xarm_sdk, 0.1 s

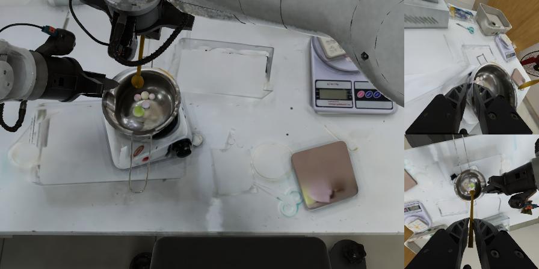R 451 134 297, 25 10 -96, 23 96 16, 10. L 456 219 122, 33 -57 -75, -45 -80 41, 9. Camera -4 0 943, 41 6 -91, 2 -100 -6
right.set_servo_cartesian([450.8, 134.4, 297.0, 170.5, 12.7, 164.6])
right.set_gripper_position(107)
left.set_servo_cartesian([456.5, 219.1, 122.2, 151.7, -31.1, -13.9])
left.set_gripper_position(92)

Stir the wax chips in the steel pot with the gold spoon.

right.set_servo_cartesian([450.3, 134.6, 295.6, 170.7, 12.7, 164.7])
right.set_gripper_position(0)
left.set_servo_cartesian([456.5, 219.0, 122.3, 151.7, -31.1, -13.9])
left.set_gripper_position(0)
